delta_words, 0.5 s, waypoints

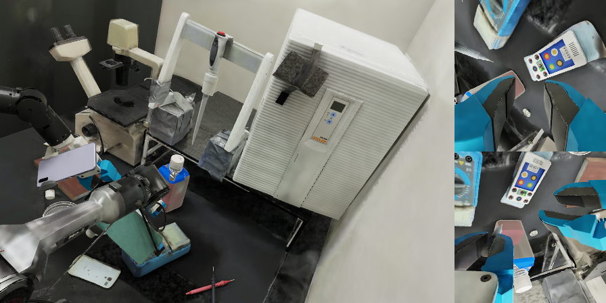R -26 647 621, 0 79 61, -83 -34 44, 10. L -131 692 678, 60 79 11, -80 60 0, 35. Camera 806, 16 56 81, 96 -28 0

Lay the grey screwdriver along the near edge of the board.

R left 52 down 16 away 15 tipnear 1 ccw 2 tipleft 1 close 10 L left 5 up 18 away 3 tipnear 42 ccw 20 tipright 11 close 1
